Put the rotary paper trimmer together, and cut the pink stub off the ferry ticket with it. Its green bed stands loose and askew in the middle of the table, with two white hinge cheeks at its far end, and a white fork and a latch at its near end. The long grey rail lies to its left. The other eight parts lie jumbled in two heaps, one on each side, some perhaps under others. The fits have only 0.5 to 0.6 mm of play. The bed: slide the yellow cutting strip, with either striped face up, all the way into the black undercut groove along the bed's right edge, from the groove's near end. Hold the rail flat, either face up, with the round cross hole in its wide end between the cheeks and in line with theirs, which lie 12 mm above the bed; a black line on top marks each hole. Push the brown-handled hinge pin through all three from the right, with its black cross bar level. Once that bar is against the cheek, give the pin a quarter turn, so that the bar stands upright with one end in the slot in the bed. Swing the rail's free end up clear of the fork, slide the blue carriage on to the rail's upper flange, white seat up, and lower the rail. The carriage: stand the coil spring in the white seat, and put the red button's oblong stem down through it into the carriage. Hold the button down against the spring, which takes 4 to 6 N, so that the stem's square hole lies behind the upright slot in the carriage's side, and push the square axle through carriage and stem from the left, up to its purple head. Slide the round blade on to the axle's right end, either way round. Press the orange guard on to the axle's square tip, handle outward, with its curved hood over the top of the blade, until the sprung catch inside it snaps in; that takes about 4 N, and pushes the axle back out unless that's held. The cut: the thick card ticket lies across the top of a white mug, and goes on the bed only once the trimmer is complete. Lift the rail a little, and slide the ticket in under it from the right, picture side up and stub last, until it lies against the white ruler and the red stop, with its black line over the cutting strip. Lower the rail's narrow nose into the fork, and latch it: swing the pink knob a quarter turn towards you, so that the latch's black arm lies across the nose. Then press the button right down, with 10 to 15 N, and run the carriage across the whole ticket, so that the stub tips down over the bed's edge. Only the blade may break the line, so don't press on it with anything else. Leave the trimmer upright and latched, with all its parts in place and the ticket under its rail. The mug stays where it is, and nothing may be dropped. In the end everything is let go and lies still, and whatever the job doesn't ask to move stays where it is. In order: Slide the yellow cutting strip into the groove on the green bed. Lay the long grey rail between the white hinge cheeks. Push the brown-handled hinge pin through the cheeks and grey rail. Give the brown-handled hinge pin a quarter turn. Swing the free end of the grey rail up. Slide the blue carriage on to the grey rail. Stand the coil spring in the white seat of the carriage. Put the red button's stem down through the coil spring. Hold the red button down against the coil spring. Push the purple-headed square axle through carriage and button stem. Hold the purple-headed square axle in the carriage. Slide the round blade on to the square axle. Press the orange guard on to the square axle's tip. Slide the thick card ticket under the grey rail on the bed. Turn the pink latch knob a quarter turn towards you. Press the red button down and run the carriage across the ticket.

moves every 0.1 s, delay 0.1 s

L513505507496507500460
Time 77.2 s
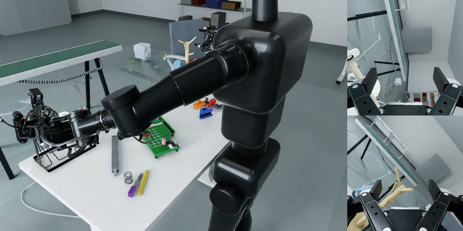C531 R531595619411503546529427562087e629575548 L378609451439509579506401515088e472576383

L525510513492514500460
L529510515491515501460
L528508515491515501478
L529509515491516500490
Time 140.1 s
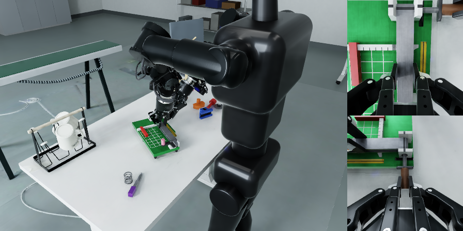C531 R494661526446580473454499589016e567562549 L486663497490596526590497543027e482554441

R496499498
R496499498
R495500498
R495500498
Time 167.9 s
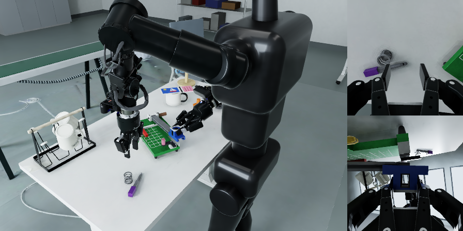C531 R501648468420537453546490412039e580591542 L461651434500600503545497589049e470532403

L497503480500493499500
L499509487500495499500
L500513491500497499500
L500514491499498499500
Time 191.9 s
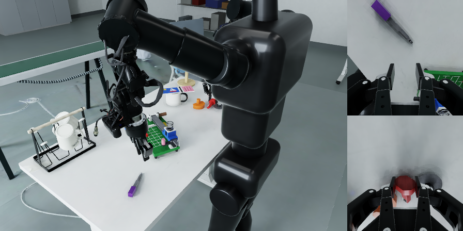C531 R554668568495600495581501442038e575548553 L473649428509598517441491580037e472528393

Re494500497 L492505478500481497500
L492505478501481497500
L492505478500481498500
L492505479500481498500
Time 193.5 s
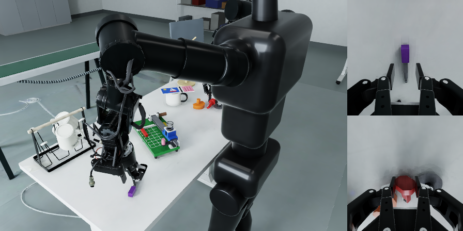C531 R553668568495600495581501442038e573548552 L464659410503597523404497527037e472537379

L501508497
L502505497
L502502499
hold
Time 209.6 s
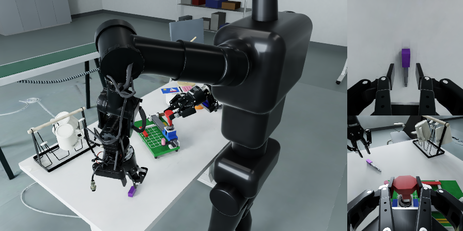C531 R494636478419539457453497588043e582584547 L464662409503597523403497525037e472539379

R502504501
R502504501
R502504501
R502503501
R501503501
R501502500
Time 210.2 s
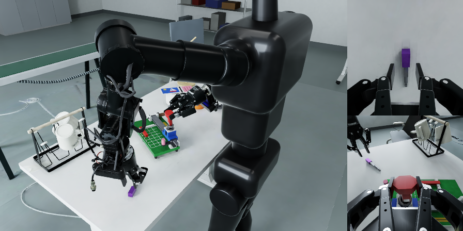C531 R495636478419540458453497588043e582584548 L464662409503597523403497525037e472539379

hold
R501502500
R501503500
R501506500
R501507500
R499504499
R498503498
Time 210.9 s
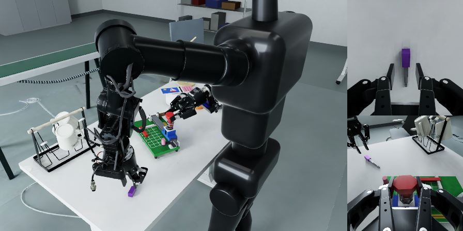C531 R495639478419542458453497588043e582585547 L464662409503597523403497525037e472539379

R499503499
R499503499
R499503498
R499503498
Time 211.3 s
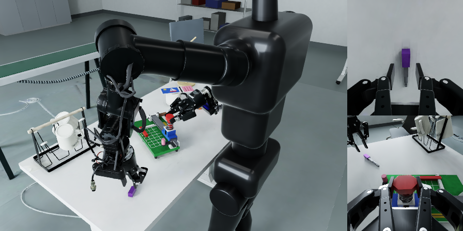C531 R495641479419541458453497588043e582586546 L464662409503597523403497525037e472539379

R499505498
R500507499
R502508500
R503510500
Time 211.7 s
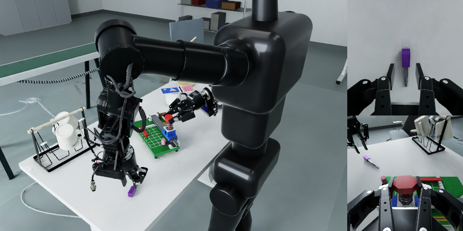C531 R494641478418539458453497588043e582587546 L464662409503597523403497525037e472539379

R503512500
R500500500500500500500
R500500500
hold
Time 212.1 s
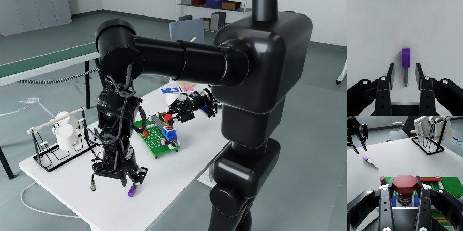C531 R493642478418539458453497588043e582587545 L464662409503597523403497525037e472539379

hold
R502501500
R503501500
R503501500
R502501499
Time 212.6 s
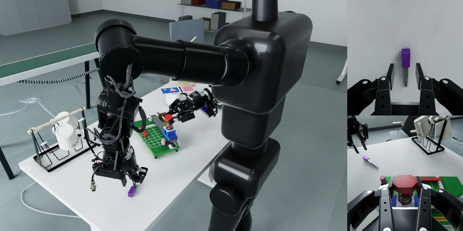C531 R494642478418539458453497588043e582587545 L464662409503597523403497525037e472539379

R502501499
R502501499
R502501499
R502501499
R501501499
hold
R501502499
R501502499
R501505499
R501507499
R502509500
R503510500
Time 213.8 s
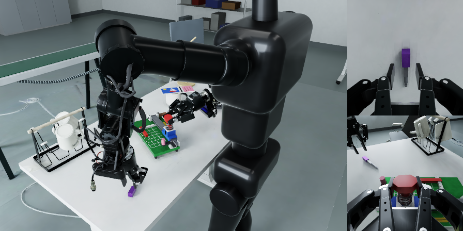C531 R493642478417537458454497589043e582588545 L464662409503597523403497525037e472539379

R504512500
R500500500500500500500
R500500500
hold
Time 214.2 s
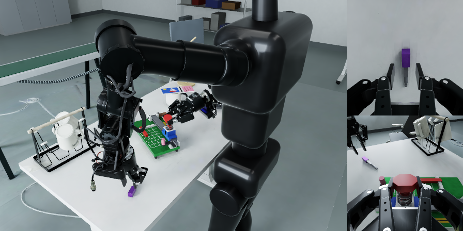C531 R493643478417537458454497589043e582588545 L464662409503597523403497525037e472539379

hold
R501501500
R502501500501500499500
R503501501501499498500
R504501501501499497500
R503501501
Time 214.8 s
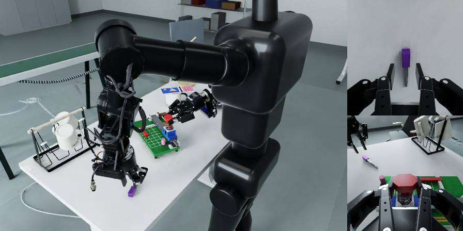C531 R493643479418539458453497588043e582588545 L464662409503597523403497525037e472539379

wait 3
R501501499
R500502499
R500505499
R501507500
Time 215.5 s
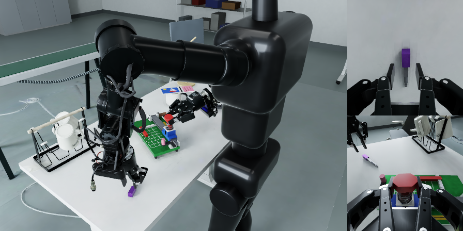C531 R494643479418539458453497588043e582587545 L464662409503597523403497525037e472539379

R502509500
R502511501
R500500500500500500500
R500500500
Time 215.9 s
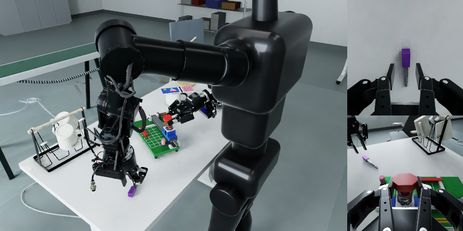C531 R493643478418538458453497588043e581588545 L464662409503597523403497525037e472539379

hold
hold
R501501501
R503501502501500499500
R503501501
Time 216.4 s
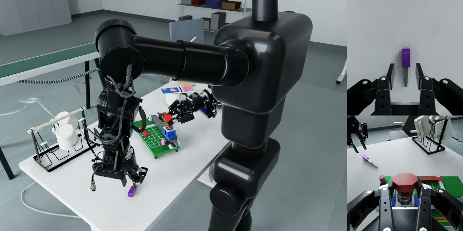C531 R493643478418539458453497588043e582588545 L464662409503597523403497525037e472539379

hold
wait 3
R501502500
R501504500
R501506500
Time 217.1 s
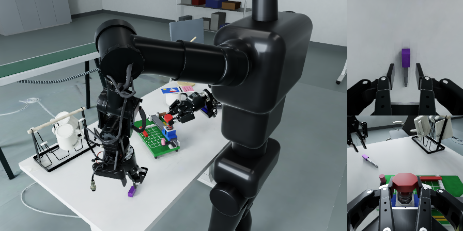C531 R494643479418539458453497588043e582588545 L464662409503597523403497525037e472539379

R501508501
R502510501
R502512501
R500500500500500500500
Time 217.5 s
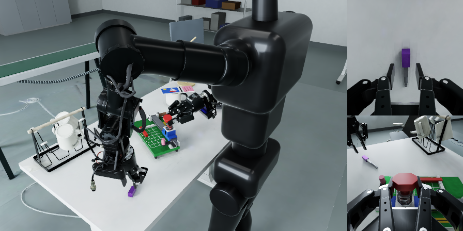C531 R493643478418537458453497588043e582589544 L464662409503597523403497525037e472539379

R500500500
R498496499
R498496499
R499496499
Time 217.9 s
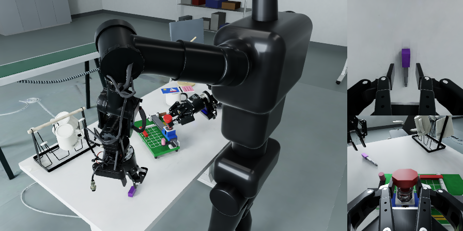C531 R493645479418539458453497588042e582589544 L464662409503597523403497525037e472539379

R500496500499500500500
R500498500
R499501500
R499503499
R499504499
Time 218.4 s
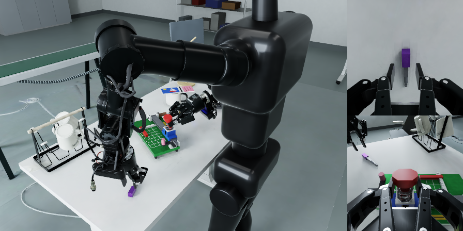C531 R493645479418539458453498588042e582589544 L464662409503597523403497525037e472539379

R500503500
R501502500
R501502500
R501502500
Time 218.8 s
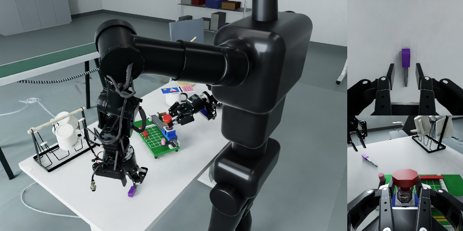C531 R493645478418538457453498588042e581589544 L464662409503597523403497525037e472539379

R501502500
R501502500
R501502500
hold
R501502500501500500514
R501502500501500500512
R500500500500500500508
hold
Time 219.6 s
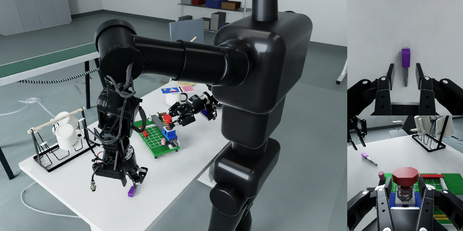C531 R493646479418539458453497588053e582589544 L464662409503597523403497525037e472539379

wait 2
R500495498
R501490496500500501500
R501491497
R500496499
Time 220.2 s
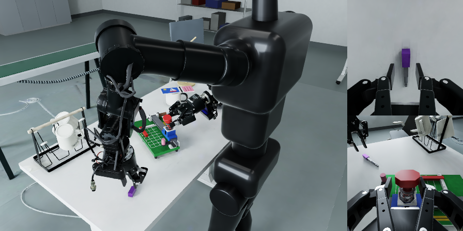C531 R494644477418538458453497588053e582589544 L464662409503597523403497525037e472539379

R499499501500500501460
R499499500500500501460
R500499500500500500460
R500499500500500500460
